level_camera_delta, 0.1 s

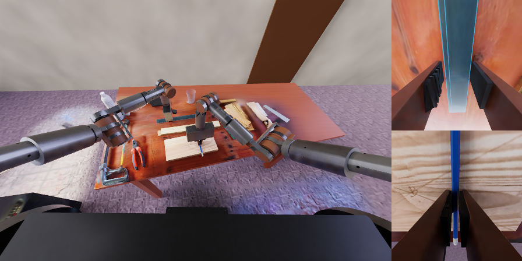R 17 639 391, -1 100 1, 97 0 23, 7. L -186 656 603, -2 100 10, 18 10 -98, 33. Base. Head 0 53. Camera 678, -1 80 60, 100 1 0

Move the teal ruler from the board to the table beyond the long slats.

R501502500500500500493 L500500500500500500467 B500500500
